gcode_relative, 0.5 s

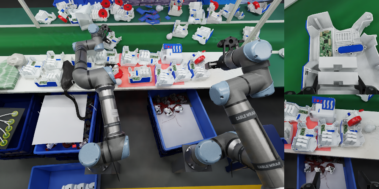R 391 -346 417, 49 5 -87, 9 -100 0, 63. L 1021 340 30, 50 -12 -86, -54 -82 -20, 58. Camera -140 35 1082, 49 -1 -87, -2 -100 0

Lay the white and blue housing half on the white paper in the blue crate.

T1 G91 G1 X9.7 Y12.3 Z-3.1 A0.0 B-0.1 C3.4 S35.2
T2 G91 G1 X-20.2 Y-10.3 Z128.1 A0.0 B0.1 C-2.2 S17.9
